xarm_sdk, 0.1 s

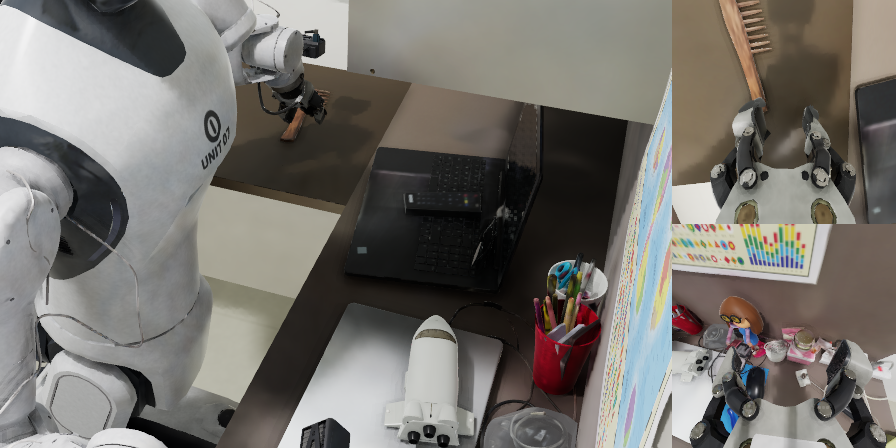R 459 -347 276, 94 25 -25, 25 -97 1, 120. L 4 610 71, 7 52 -85, 100 -9 3, 48. Camera 536 -710 967, -26 72 -64, 94 34 0
right.set_servo_cartesian([459.0, -346.9, 276.1, 178.8, -75.3, 15.9])
right.set_gripper_position(850)
left.set_servo_cartesian([4.1, 609.7, 70.8, 178.1, -31.9, 86.0])
left.set_gripper_position(340)

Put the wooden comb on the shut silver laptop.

left.set_servo_cartesian([-32.1, 635.8, 68.7, 177.3, -33.6, 95.2])
left.set_gripper_position(338)
